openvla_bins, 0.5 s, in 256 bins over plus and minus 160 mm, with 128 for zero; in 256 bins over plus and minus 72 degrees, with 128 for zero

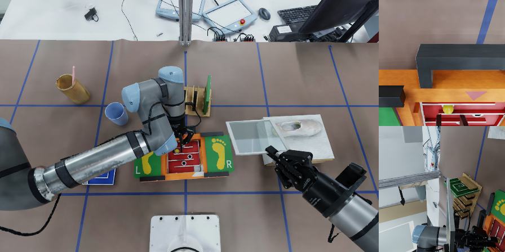R 215 67 495, -55 -57 61, 1 73 68, 6. L -48 93 761, 3 82 57, 100 -6 4, 28. Camera 820, 2 -35 -94

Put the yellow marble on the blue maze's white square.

128 128 128 128 128 128 0 128 131 133 128 128 128 74
